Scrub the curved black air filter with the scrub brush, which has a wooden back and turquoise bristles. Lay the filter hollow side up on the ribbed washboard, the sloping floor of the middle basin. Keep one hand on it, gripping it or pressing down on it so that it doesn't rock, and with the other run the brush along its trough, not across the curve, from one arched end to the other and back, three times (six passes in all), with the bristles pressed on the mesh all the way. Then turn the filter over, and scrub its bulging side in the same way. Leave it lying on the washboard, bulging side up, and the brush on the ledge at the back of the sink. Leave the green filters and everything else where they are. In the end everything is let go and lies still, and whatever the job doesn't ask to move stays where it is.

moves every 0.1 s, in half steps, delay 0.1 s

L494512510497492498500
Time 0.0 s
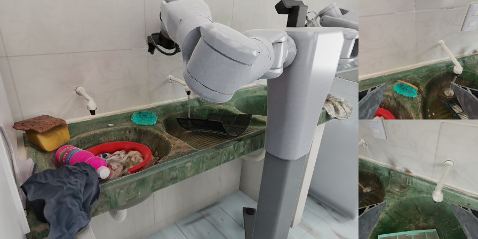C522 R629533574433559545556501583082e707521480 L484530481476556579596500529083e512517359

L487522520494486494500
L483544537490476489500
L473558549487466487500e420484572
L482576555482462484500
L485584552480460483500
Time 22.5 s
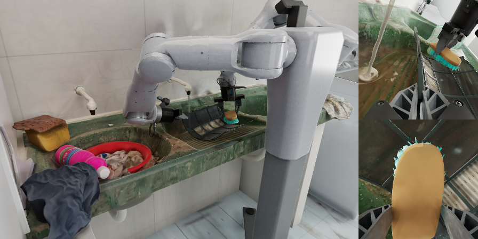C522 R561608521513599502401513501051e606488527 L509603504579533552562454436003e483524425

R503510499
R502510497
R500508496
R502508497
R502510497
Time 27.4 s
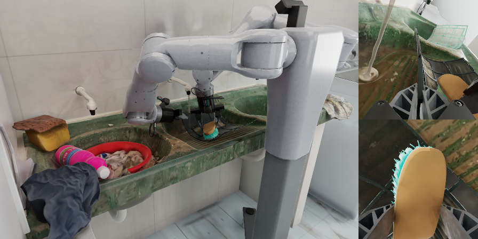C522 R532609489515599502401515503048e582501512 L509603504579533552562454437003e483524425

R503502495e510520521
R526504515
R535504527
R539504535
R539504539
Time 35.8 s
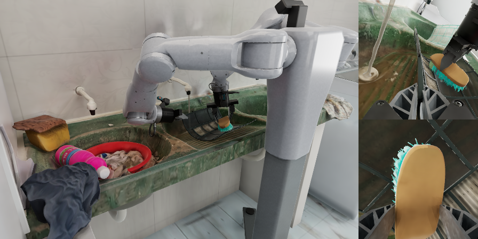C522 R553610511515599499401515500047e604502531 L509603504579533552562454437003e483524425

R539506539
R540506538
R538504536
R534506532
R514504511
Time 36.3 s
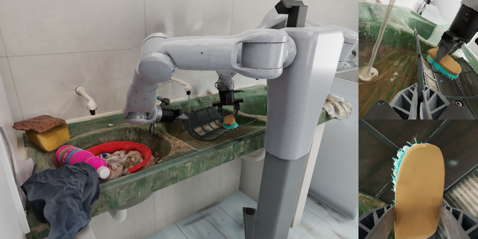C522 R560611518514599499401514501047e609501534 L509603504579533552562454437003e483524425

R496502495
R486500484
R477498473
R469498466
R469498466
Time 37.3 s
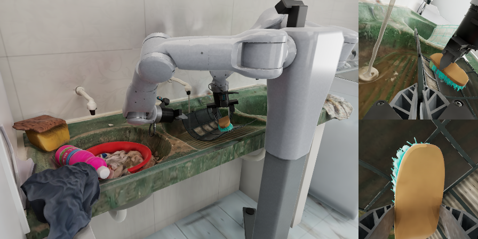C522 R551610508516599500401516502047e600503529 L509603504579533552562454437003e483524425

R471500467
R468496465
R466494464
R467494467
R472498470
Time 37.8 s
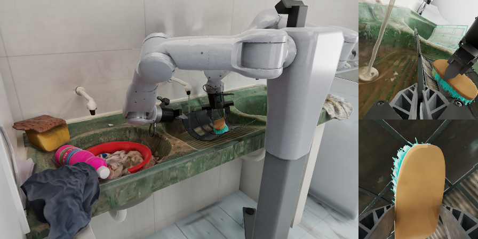C522 R544610501515599500401515501047e594504526 L509603504579533552562454437003e483524425

R473502471
R473502468
R471500464
R467498462
R467498462
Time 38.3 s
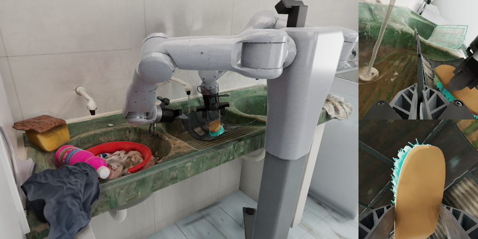C522 R538609495516599501401516502047e588506521 L509603504578533552562454437003e483524425

R467498462
R469498463
R469496463
R473496468
R477496473
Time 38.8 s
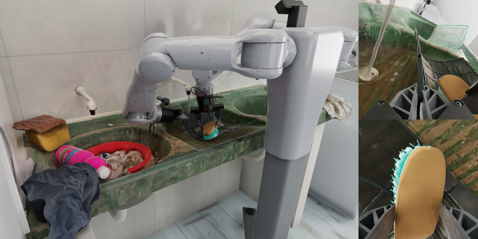C522 R530609488515599500401515501047e584508517 L509603504579533552562454437003e483524425

R497500493
R514506511
R528508527e526506531
R538506536e531502534
R542506539
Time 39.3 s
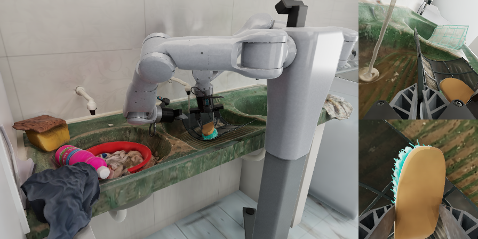C522 R532609489514599499401514501047e585508519 L509603504578533553562454437003e483524425

R540502542
R537500545
R545504552e539486532
R545504555
R536502540
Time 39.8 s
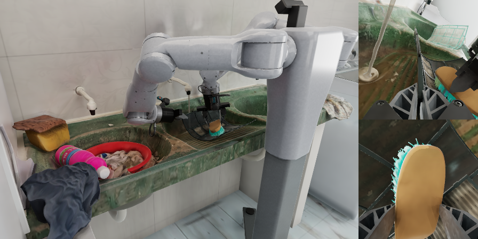C522 R541609497515599499401515501047e592507525 L509603504578533552562454437003e483524425

R536502540
R536502540
R535502542
R535504539
R536508537
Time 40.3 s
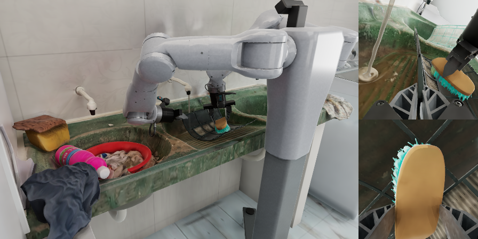C522 R548610506515599499401515501047e600505530 L509603504579533552562454437003e483524425

R538508536
R542506541
R542506541
R529502528
R524502525
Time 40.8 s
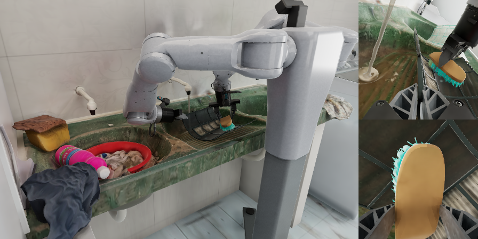C522 R555611512514599499401514501047e606503533 L509603504578533552562454437003e483524425

R523502524
R523502524
R519502519
R516502515
R515500514
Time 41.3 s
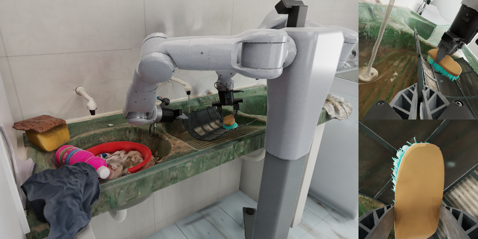C522 R559611517515599499401515501047e610503534 L509603504579533552562454437003e483524425

R513500513
R513502513
R511500512
R511500512
R509500508
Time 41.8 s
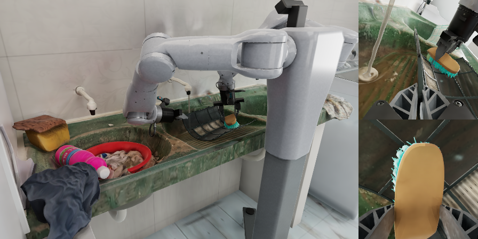C522 R561611519515599499401515501047e612502535 L509603504579533552562454437003e483524425

R507500504
R503502502
R503502502
R500500500
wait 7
R503480502
R507460504
R516424512499504502490
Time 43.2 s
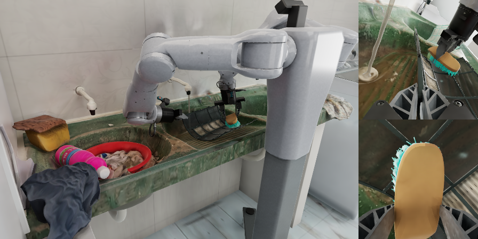C522 R562610519516599500401516501046e614501535 L509603504579533552562454437003e483524425

R523400520502510501490
R548410540504528498490 L499488502506500506497
R571430553507544493490 L497476505511500512497
R584442558506552490490 L495452511521502523497
R581446555507552493490 L496432514528504530497
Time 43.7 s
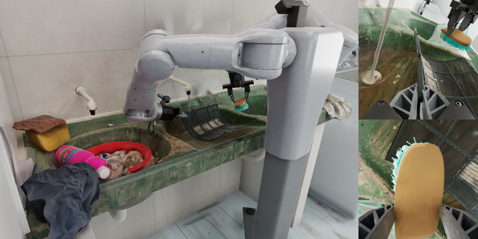C522 R576591527521598498405521525046e629490534 L509600505576536554565462434003e483521422

R581448555507552493490e571460479 L498418518536506533497
R582448553505552492490e562456473 L501414517539506535497
R571452553508544491490 L503416514539508535497
R557460544507538493490 L504418512541508533497
R538472529505526496490 L509424508541508533497
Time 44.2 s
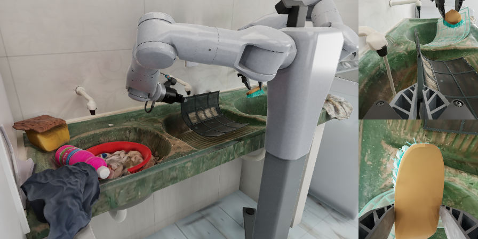C522 R596579539529595492427527563046e644482530 L508582508567541562566507425003e484512407

R526480522503518499490e510474480 L511430505542510531497
R512488510502510501490e496472481 L514436500542510531497
R502492511 L515444498540508530497e516528439
R498496503 L520452491541508529497
L520460487543508530497
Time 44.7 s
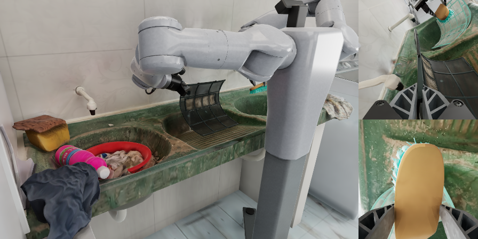C522 R601576543529595490436527571046e646478527 L510567508560536572548556432003e488516391

R497496501e486482489 L523472479543510530497
R497496501e483480486 L524476477543510530497
R500496504 L526486474540508530497
L530488472540508530497
L534490469536510533497
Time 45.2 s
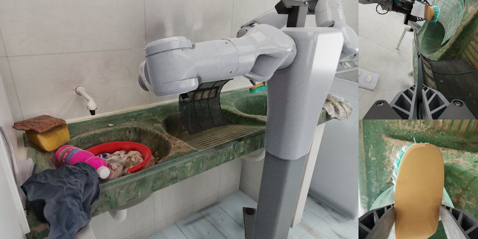C522 R601576543529595491435527571046e645476525 L516562502557525578520588457003e495525378

Re483484489 L537492469535510534497
Re481482488 L540494471534510536497
R502498504 L540500471531510537497
L541504469532512535497
L539508468531514537497e541526469
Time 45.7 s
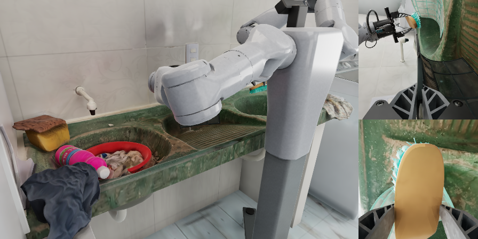C522 R601576543529595491435527571046e643474524 L525564494556522579482597485003e505535367

L538520467531514537497e539518473
Re485486490 L537532464531514537497
Re483486489 L535546461531516534497
L532552461532518532497e524506485
L523568460533516530497e503492495
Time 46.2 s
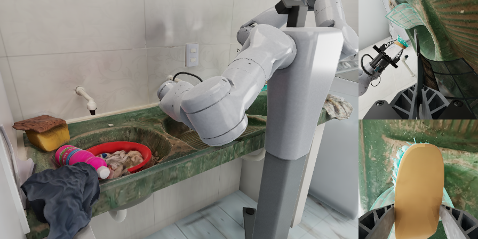C522 R601576543529595491435527571046e642472523 L533573485560519577449584519003e513540362

L523582453534518529497
L517580459516526520497
L511570469496532514497
Re487490491 L501550479487534513497
Re487490491 L500546481477536509497
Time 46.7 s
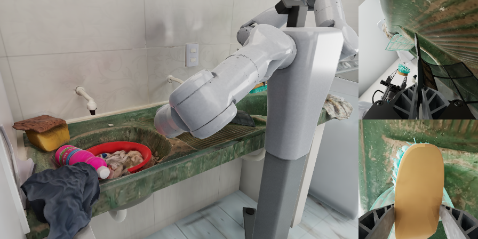C522 R601576543528595490435527571046e641472523 L537590476574522563443571542003e506539368

L501544484475536510497e432468568
L497544482475538513497e473530547
R484502492 L496540488481536511497
R466506486 L496532502485534509497
R436512473 L500530500485534509497
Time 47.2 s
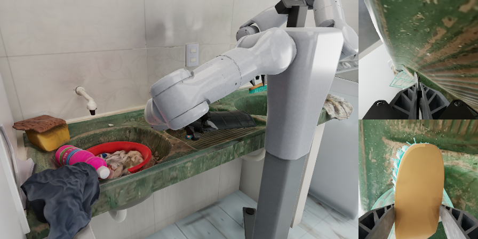C522 R598576542529595490435527572046e636472522 L538602470587540527452576544004e497542381

R416516465 L500530500487532509497
R399518457 L500526500490526508497
R393520455 L501522498491522506497e480506549
R393524453 L502518497492518505497e480494539
R394528454 L499516494492514505497
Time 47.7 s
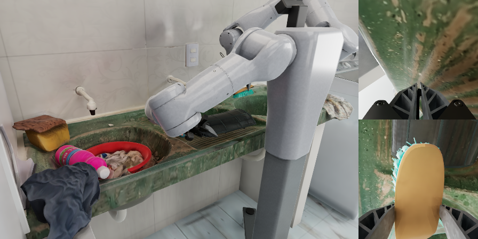C522 R574580531528595490436526572046e619476523 L538608469588547503457577547003e494551393

R416536460 L501510503494506501522
R437544464 L502506511496502500522
R460540474 L503502514497500498515e489492524
R474532481 L504502517498500496500e487488525
R487518491 L498504506497502501476
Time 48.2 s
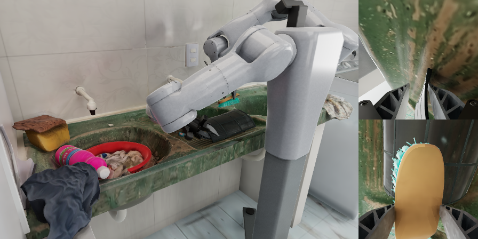C522 R560588524529595491435527572046e605482522 L538609471589546499459579546023e492551398

R493506496 L501500503498500499476
R496502500 L500498500500500500489
L501500498500500500494
L501500498500500500494
L503500499500500500494
hold
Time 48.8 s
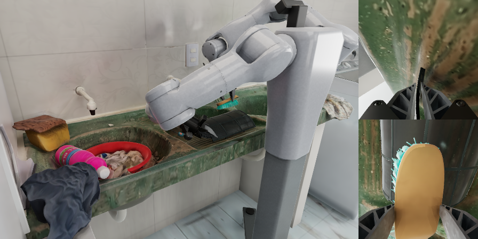C522 R558589524529595490435527571046e603484522 L538610472588547498459579545006e492550400

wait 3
R503502502
R507504504
R509506504
R509508504
R509508504499500497490
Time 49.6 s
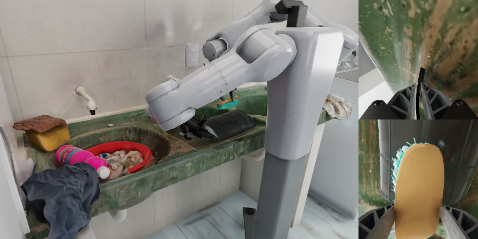C522 R559590524528595491435526572046e604484522 L538610472588547498459579545006e492550400

R511508505
R509506504
R508506505
R508508503
R506510499
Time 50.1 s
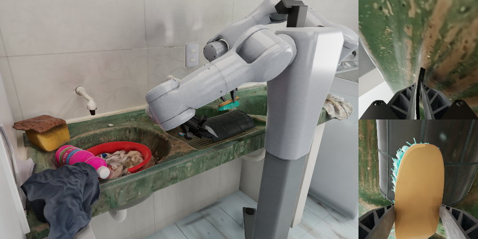C522 R561592526529595491436527572046e604485523 L538610472588547498459579545006e492550400

R505510496
R505510496
R505510496
R504506498
R504508498
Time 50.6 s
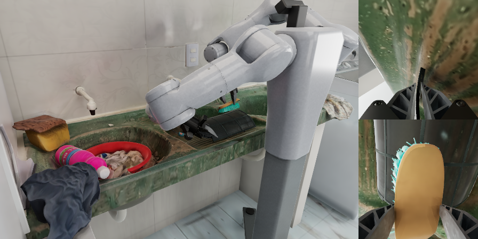C522 R561594525529595491435527571046e604486524 L538610472588547498459579545006e492550400

R505510496
R505508496
R505506496
R504510498
R504508498
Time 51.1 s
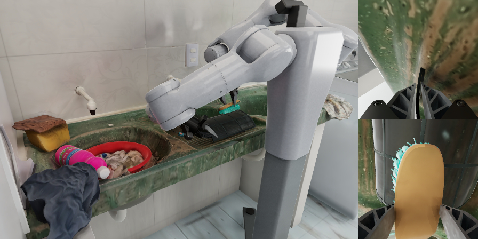C522 R561596525529595491435527571046e604487524 L538610472588547498459579545006e492550400

R505508496
R504508498
R504508498
R500500500
hold
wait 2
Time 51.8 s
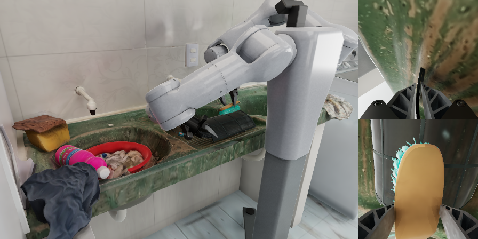C522 R562597525529595491436527572046e603487524 L538610472588547498459579545006e492550400

R502502497
R503502495
R502504497
R504504498
R495502490499502502490
R486502484
R476502478496500502490
R472502473495500504490
R471502472495502504490
R470500473495502504490
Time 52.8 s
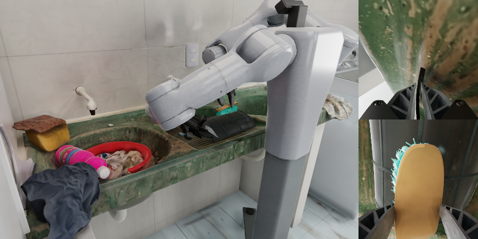C522 R557597522527596489436526573047e602488524 L538610472588547498459579545006e492550400

R470500473
R472504473496500502490
R474508474495500504490
R472506473495500504490
R472502470493500503490e480504487
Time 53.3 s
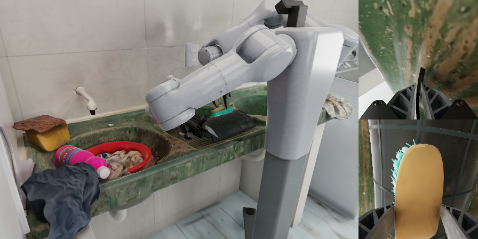C522 R550597517524596487437526573047e598490523 L538610472588547498459579545006e492550400

R471502467493500503490
R472500470
R471500472495500504490
R471502472495500504490
R471502474495500504490
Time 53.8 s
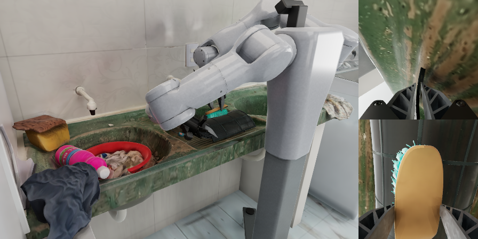C522 R543597512521596483437527573047e594492520 L538610471588547498459579545006e492550400

R471502472495500504490
R472502470495500504490
R472502470
R472502470493500503490
R473500468493500503490
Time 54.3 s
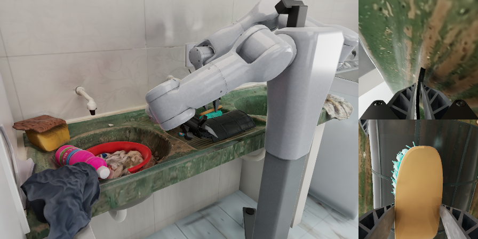C522 R535597507517597481436526573048e590494518 L538610471588547498459579545006e492550400

R473500468493500503490e482504484
R471500467495500504490e480504483
R472500473
R472498470496500502490
R473498471493500503490
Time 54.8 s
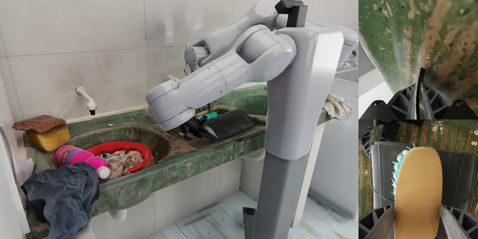C522 R528596501515596478436526573047e587496516 L538610471588547498459579545006e492550400

R476500475495500504490
R476502478
R498500492
R520500506500498496490
R537500517503498492490
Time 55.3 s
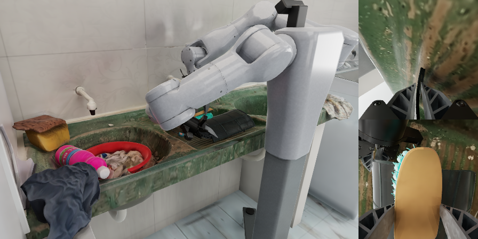C522 R525596499513596476436527572047e585497515 L538610471588547498459579545006e492550400

R543506525505498492490
R547506530507498493490
R549504531508498491490
R551504532506498490490
R550506530506498490490
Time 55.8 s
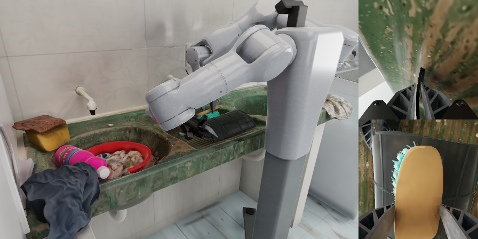C522 R535596506519596482436526572047e588494516 L538610472588547498459579545006e492550400

R548506529505498492490
R550504530505498492490
R551500532506498490490
R570502543509496487490e520478506
R561500542509500489490
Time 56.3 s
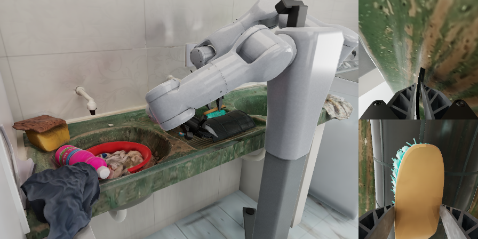C522 R545597513526596487436527572047e591491517 L538610472588547498459579545006e492550400

R547502527507498493490
R545500529505498492490
R545502529505498492490
R545504529507498493490
R545500529507498493490
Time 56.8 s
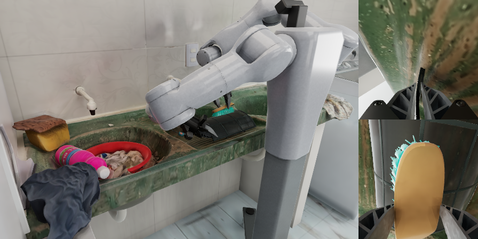C522 R555597520531595493435526572047e595487518 L538609472589546499459579545006e492550400

R547502527505500492490
R540500523504500493490
R517500506
R497504491498500499490
R481504481496502502490
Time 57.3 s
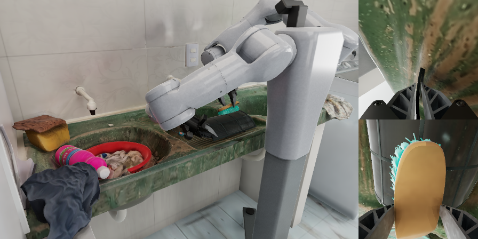C522 R561597524535594496436526572047e597486519 L538609472588547498459579545006e492550400

R473504476494502506490
R469502471494500506490
R470500469492500505490
R470500469492500505490
R471500472492502505490
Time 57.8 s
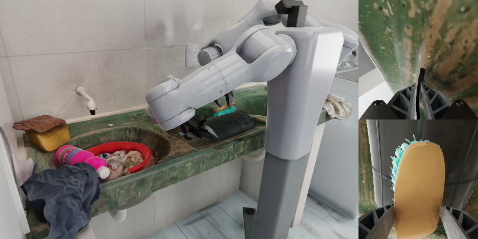C522 R554597519531595492436526572047e595487518 L538610472588547498459579545006e492550400

R471502472494502506490
R471502474495502504490
R471502474495500504490
R472504473494500506490
R472504473494502506490
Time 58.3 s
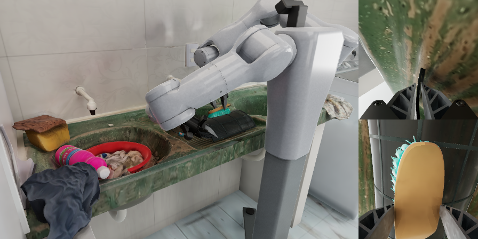C522 R547597515527596489436526572047e593489518 L538610472588547498459579545006e492550400

R471504472495502504490
R472506470495500504490
R472504470492500505490
R470500469492500505490 L499496502
R469500466492500505490 L501496503
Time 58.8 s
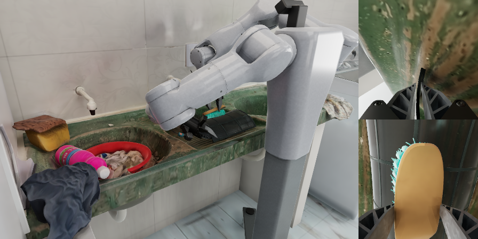C522 R539597510522596485437526573047e590492517 L538610471588547498459579545006e492550400

R471500467492500505490
R472500470492500505490
R473502468492502505490
R473502468494502506490
R472502470495500504490
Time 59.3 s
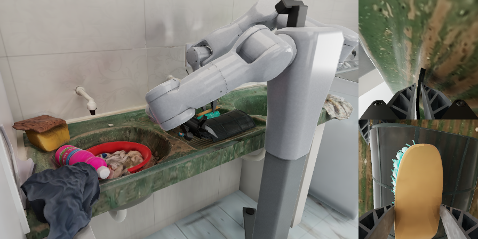C522 R532597505517597481437526573047e588494516 L538610471588547498459579545006e492550400

R473500468493500503490
R485500476
R488500478494500501490
R485500479496500502490
R484500478496500502490
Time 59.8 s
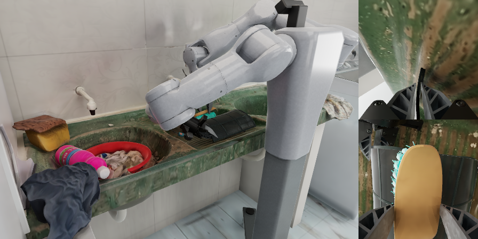C522 R527596501515596478437526573047e586496515 L538610471588547498459579545006e492550400

R489500481
R492502483496500502490
R492502483
R492504483
R490504482494500501490
